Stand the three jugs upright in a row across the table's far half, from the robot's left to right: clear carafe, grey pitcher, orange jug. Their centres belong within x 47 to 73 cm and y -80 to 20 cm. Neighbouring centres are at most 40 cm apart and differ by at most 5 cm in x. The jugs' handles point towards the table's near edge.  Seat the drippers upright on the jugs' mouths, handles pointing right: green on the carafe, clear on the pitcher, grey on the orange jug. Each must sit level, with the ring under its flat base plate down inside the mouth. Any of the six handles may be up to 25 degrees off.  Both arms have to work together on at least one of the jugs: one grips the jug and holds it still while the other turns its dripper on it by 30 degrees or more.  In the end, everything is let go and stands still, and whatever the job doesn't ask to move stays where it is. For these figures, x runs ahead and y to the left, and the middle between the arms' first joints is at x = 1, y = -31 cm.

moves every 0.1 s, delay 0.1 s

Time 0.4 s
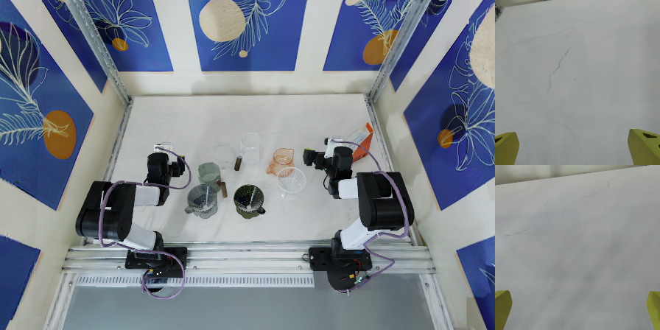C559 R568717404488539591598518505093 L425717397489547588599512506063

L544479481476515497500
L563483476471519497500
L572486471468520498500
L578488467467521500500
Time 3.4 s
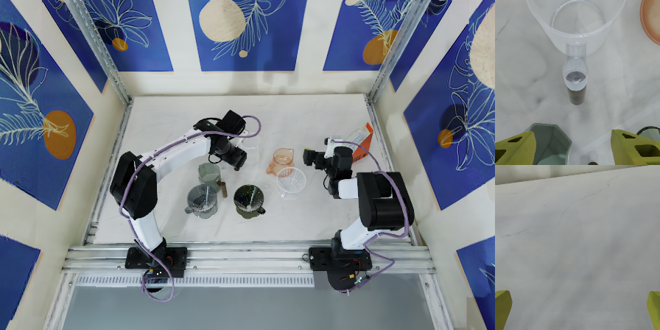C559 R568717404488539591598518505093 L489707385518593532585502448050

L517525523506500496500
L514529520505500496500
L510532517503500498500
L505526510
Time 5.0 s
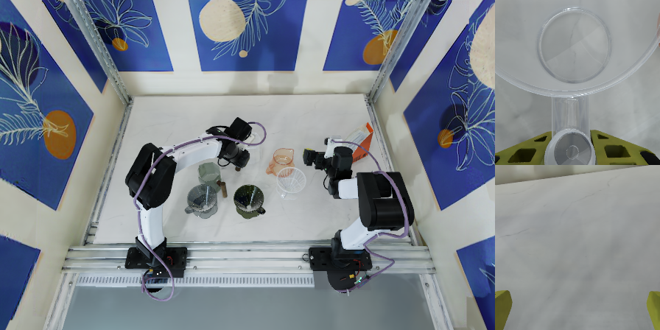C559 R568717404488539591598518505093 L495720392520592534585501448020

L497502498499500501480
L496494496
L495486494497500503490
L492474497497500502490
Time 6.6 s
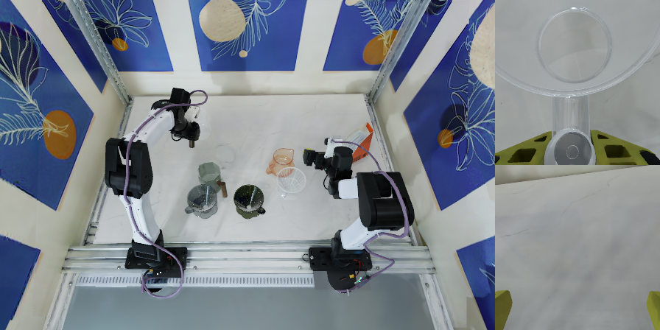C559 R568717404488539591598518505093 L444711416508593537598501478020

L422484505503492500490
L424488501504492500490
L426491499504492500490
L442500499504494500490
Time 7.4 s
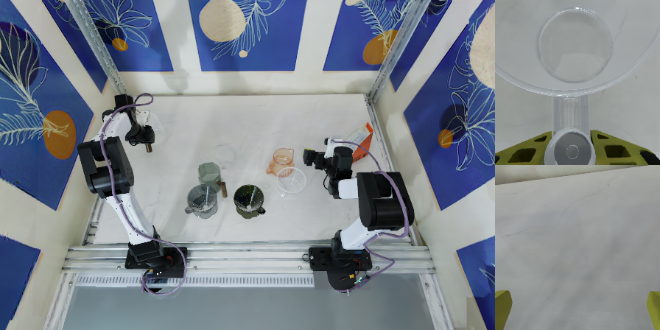C559 R568717404488539591598518505093 L401718415498594535600501502020

L499500511506503500490
L501499509505503500490
L501500506504502500490
L501501504503502500490
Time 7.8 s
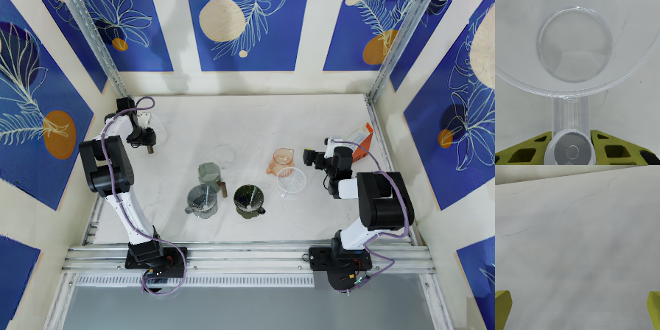C559 R568717404488539591598518505093 L401720416499593538600501501020

L502502502
L502502500
L503501499
L503501497
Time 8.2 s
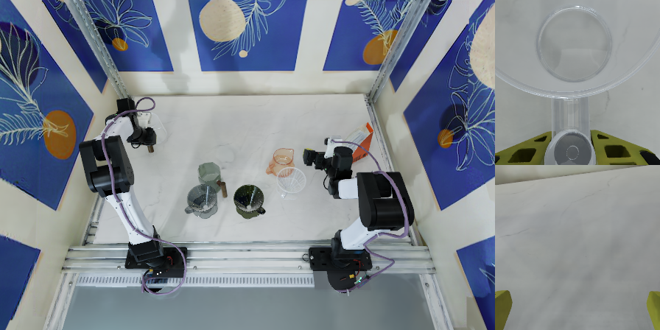C559 R568717404488539591598518505093 L401721418498591541600501501020

L503501497
L503501497
L503501496
L503501496
L503501496
L502501496
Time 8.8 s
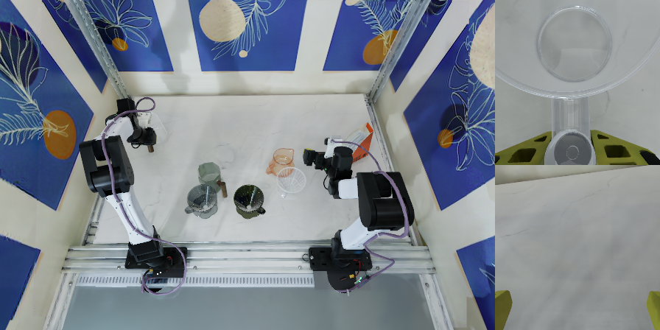C559 R568717404488539591598518505093 L401721418498591541600501501020

L502501496
L502501496
L503500496498501499540
L503499496498501499540
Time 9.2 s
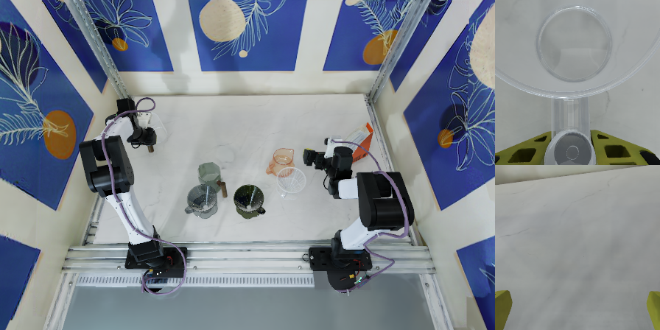C559 R568717404488539591598518505093 L401721418499591541600502500024

L502498496498500499540
L500496499499500500513
L499496499499499500508
L499496498
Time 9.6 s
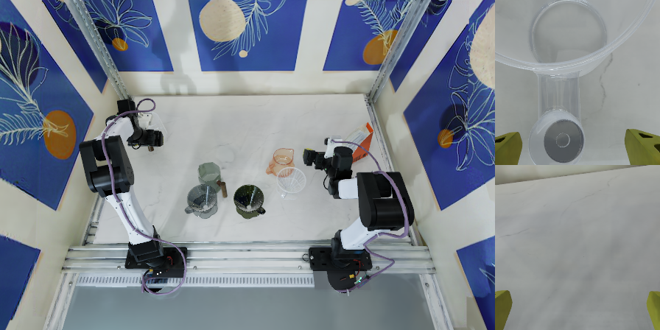C559 R568717404488539591598518505093 L402722417500592540600500499070

L499489493498499500500
L500481488497499500500
L500466482
L499450479
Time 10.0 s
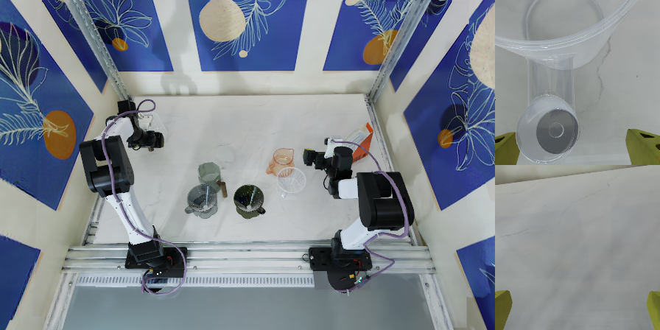C559 R568717404488539591598518505093 L403723414502594535600499499071

L504436482503496502478
L509430485504494502478
L528438482504491502488
L545448476503489501500
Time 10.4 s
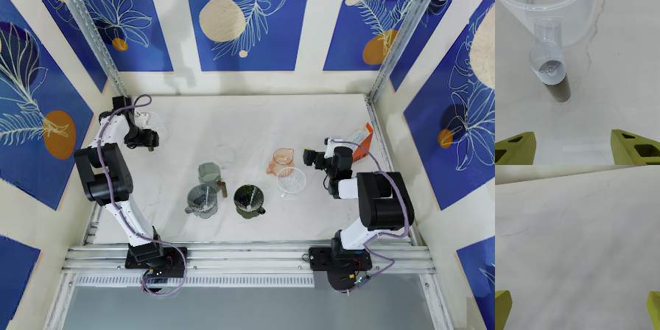C559 R568717404488539591598518505093 L405711408502594535600498500050

L563459468502489501500
L566470460500487501500
L563479458499485501500
L561483459499483501500
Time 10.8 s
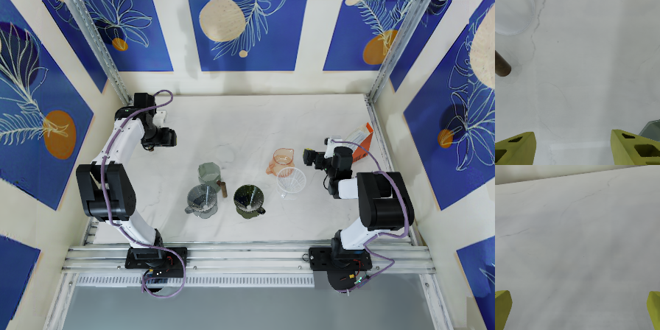C559 R568717404488539591598518505093 L429700398504593536600495501050

L560484460500482501500
L559484461501482501500
L557485463502483501500
L555485465503483501500
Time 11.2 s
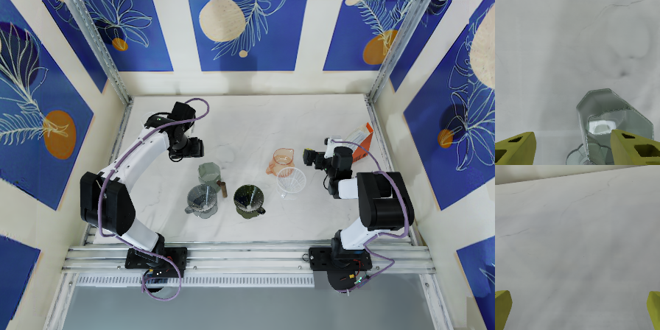C559 R568717404488539591598518505093 L454699384505595532600493505050

L547486473504485500500
L541486483505487499500
L525493498506489500500
L514502507505491502500
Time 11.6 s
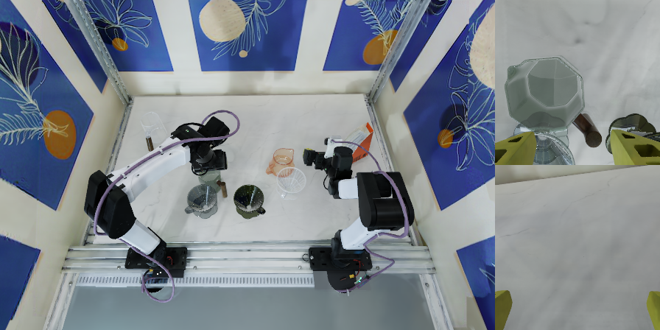C559 R568717404488539591598518505093 L473699372506595530599491509050

L503501511505492503500
L499496512506493502500
L499492512508495501500
L499490512508496501500
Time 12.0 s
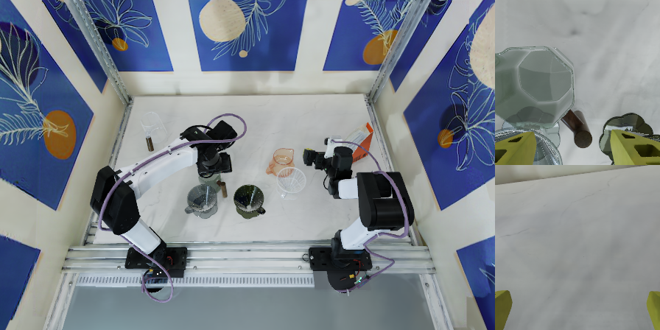C559 R568717404488539591598518505093 L475702371503596527599493513050

L499490512508496502500
L498490511508496502500
L499491510507496501500
L500492509506497500500
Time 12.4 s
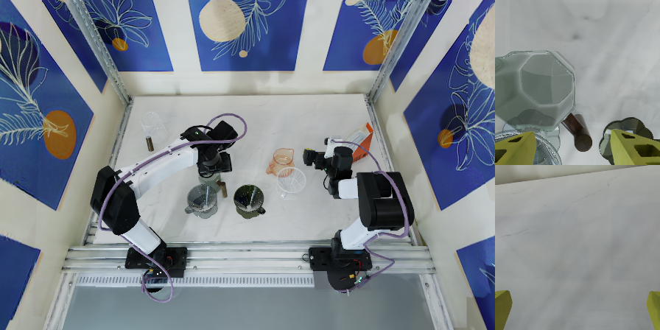C559 R568717404488539591598518505093 L475702372502595530599494514050

L500493507504498500500
L501493504
L502494503
L502495501
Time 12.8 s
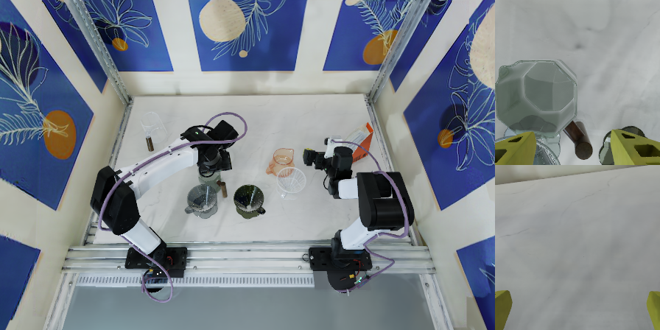C559 R568717404488539591598518505093 L475701374500594534598494516050

L501497500
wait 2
L502506505501500498500
L504514511502499497500
L503530516502499497500
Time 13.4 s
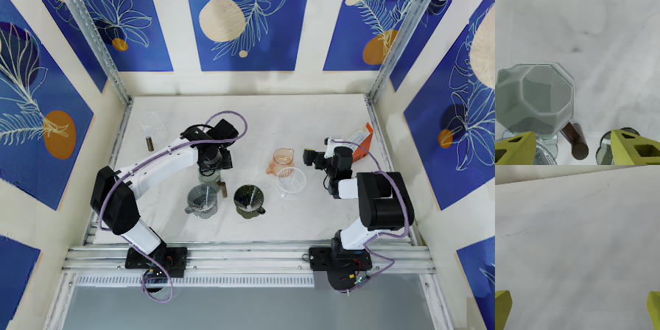C559 R568717404488539591598518505093 L476700375502593535598492516050

L500546518
L497554514497500501492
L495552512496500502492
L495537507497501502500
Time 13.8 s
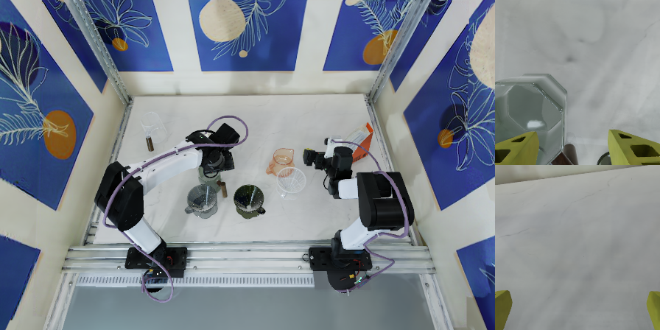C559 R568717404488539591598518505093 L477709379502593537598491518044

L495526502497501501500
L494519500497501501500
L493517498496501502500
L492518497496501502500
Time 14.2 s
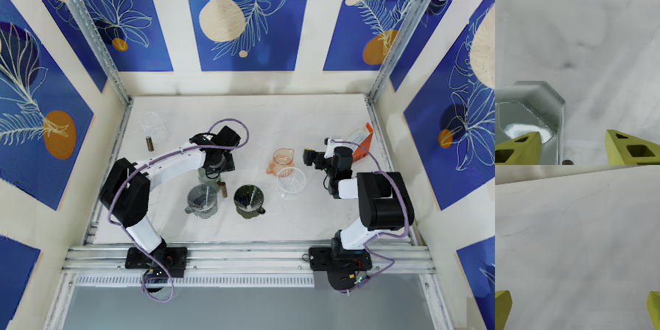C559 R568717404488539591598518505093 L477713381502593538598490517042

L492518496495501502500
L492518496495501502500
L491518496495501502500
L493515495496501502460
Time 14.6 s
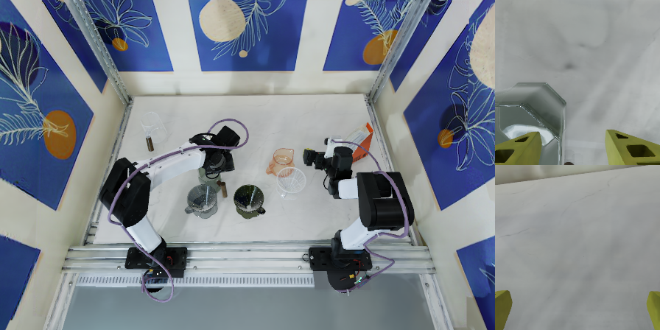C559 R568717404488539591598518505093 L476715382502593537598491518042

L498509496497501501460
L502503498499501499480
L502501499499501499495
L501502498498501500494
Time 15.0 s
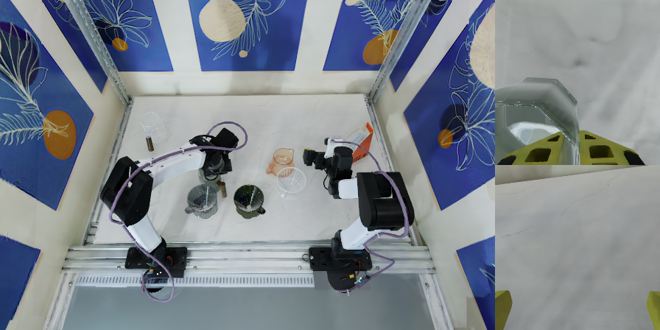C559 R568717404488539591598518505093 L475717381500594535598494517006

L500502496498500500494
L499494497497501501494
L498486498497501501494
L499474505497506501494
L501462513498509500494
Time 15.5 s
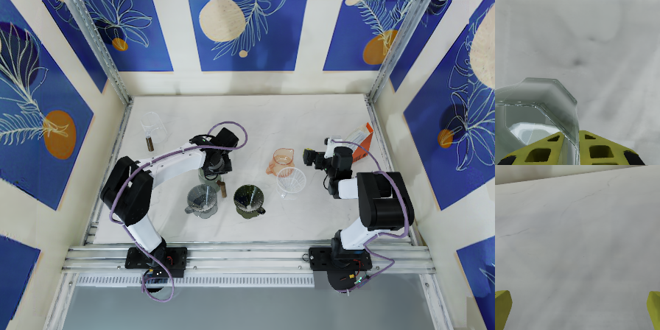C559 R568717404488539591598518505093 L475717381501594533599494516006

L496461526500519499494
L492465536501528499494
L482475543500536500494
L477481548499542501494
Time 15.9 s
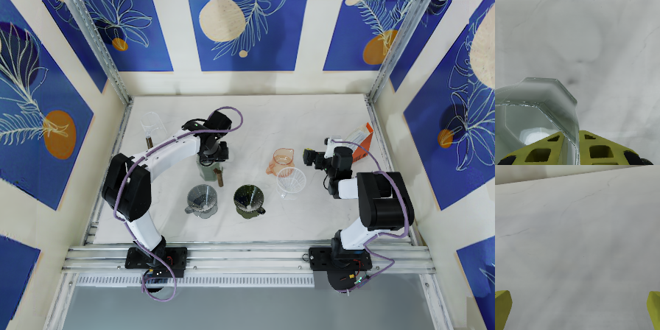C559 R568717404488539591598518505093 L474709390508594532600491500006

L474482552499546500494
L474481554500548499494
L476485553502546498494
L477490550503543498494
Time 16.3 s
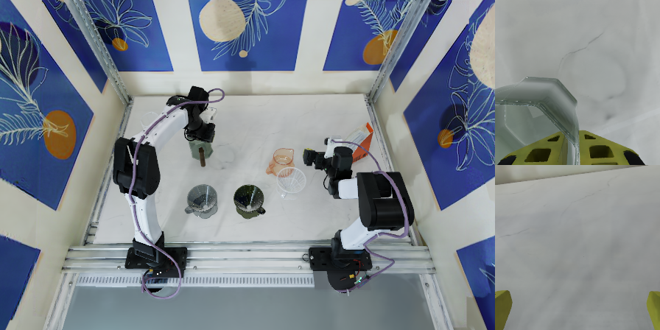C559 R568717404488539591598518505093 L463707411518595526593492465006

L484501536503535499495
L489509525502528499495
L498510508501519499495
L503507502501512498495
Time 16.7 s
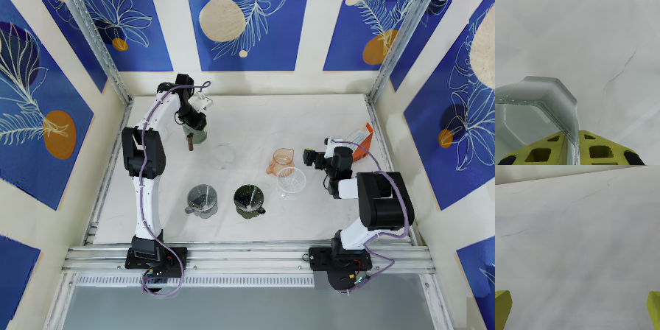C559 R568717404488539591598518505093 L455713426525594522579493439006

L505501499501506498495
L505500499501503498495
L504500500501502498495
L504500501502502497495
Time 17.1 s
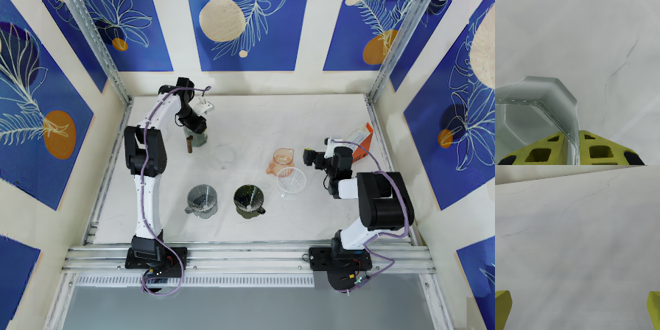C559 R568717404488539591598518505093 L455717425526595518575492434006

L504499501502501497495
L504501499
L502500497
L502500496
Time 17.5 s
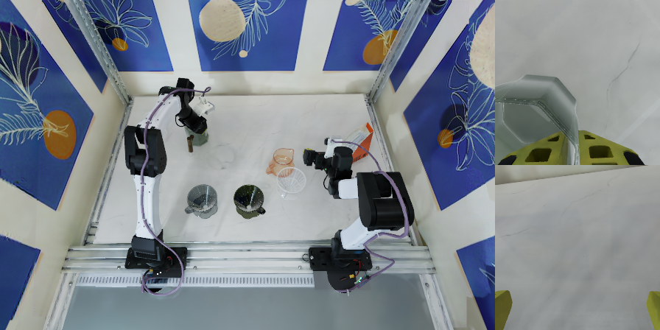C559 R568717404488539591598518505093 L455717426527594520574493433005

L502500496
L502500496
L502500495
L502500496
L502500495
L502500495
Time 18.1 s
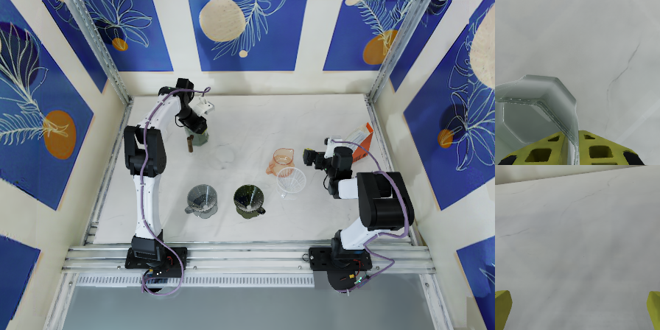C559 R568717404488539591598518505093 L455717426527594520574493433005

L502499495498500499537
L502499495498500499537
L502498496498500499525
L502498496
L502498495
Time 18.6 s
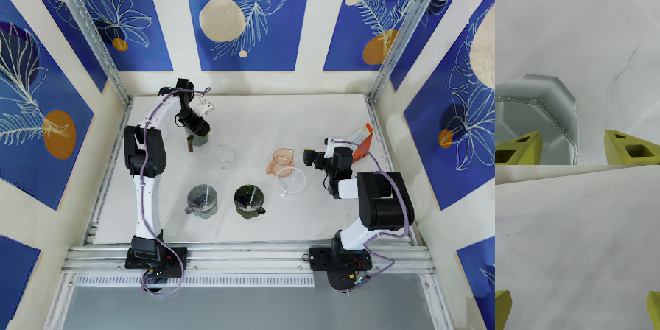C559 R568717404488539591598518505093 L455718426527594520574493433041

L502498494497500500500
L500490491496500500500
L498482488495500500500
L497468489496501500500
L495454492
L496448495502503500508
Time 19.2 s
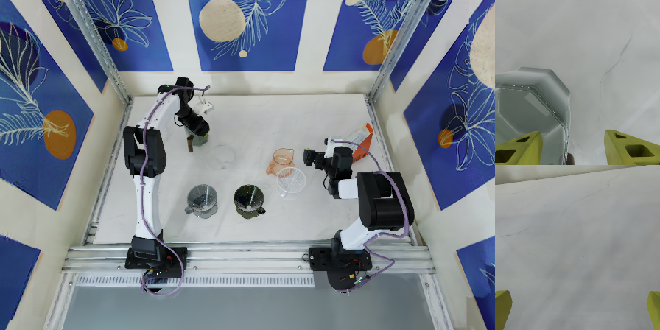C559 R568717404488539591598518505093 L455713424527595517574491433041

L496450494504505500508
L503466483506511502505
L510475475509516503500
L520480455512523504500
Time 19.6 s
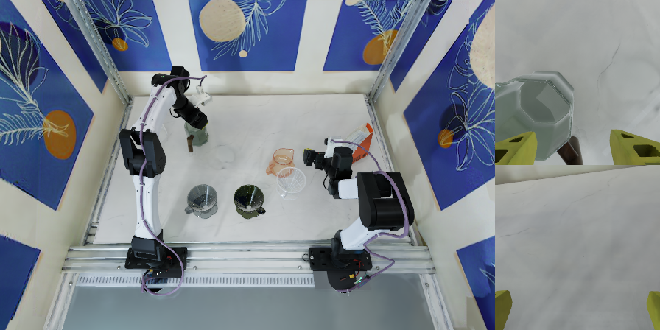C559 R568717404488539591598518505093 L454704422528594519570494429049

L528476447518529504500
L537475441522533503500
L540476442524535503500
L537480443524534503500
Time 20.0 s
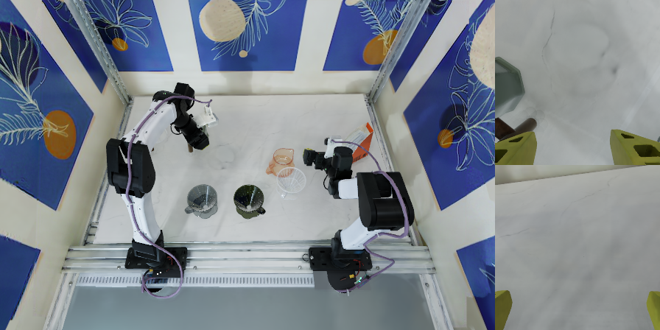C559 R568717404488539591598518505093 L460704398529594515548499412049

L535484444523533503500
L533486443522532503500
L533487443522531502500
L533487443522531501500
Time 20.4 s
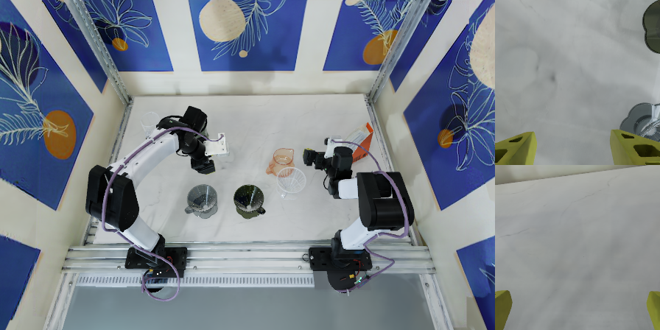C559 R568717404488539591598518505093 L470703374535592517514513402049

L532489442522530501500
L531489445522528499500
L531489447521526498500
L529489458519521496500
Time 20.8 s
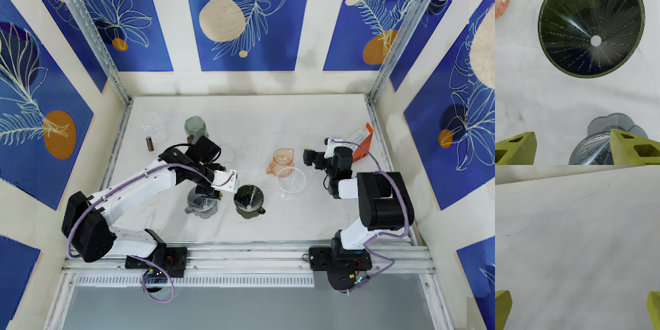C559 R568717404488539591598518505093 L479704349541590517479527406049

L528490467518518495500
L523499484513511496500
L519506495510506497500
L513502505508501497500
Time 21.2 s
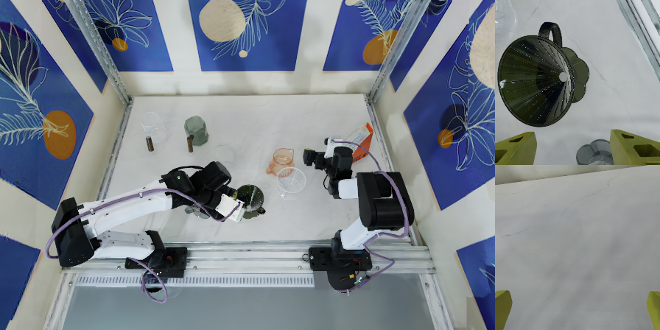C559 R568717404488539591598518505093 L485706335545588515459536416049

L511498508507499497500
L509493509506499496500
L508492508506499496500
L507493507505499497500
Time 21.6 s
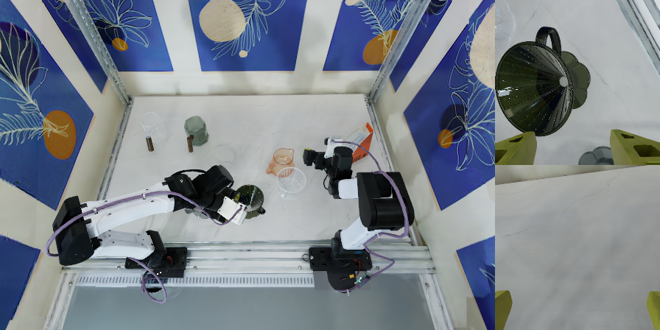C559 R568717404488539591598518505093 L486707335546587516459538417049

L506494506505499498500
L505494505504499498500
L504495504503499498500
L502496503
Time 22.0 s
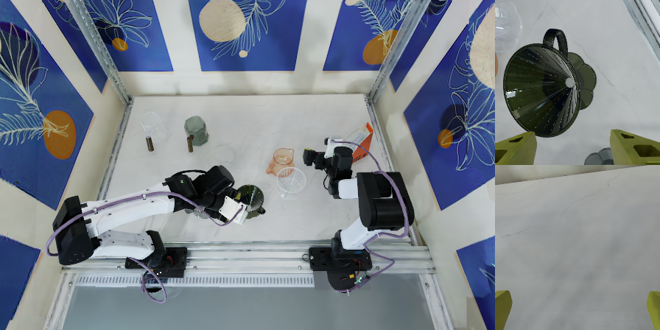C559 R568717404488539591598518505093 L487707336547586519459541418049

L501497502
L501497500
L500498500
hold
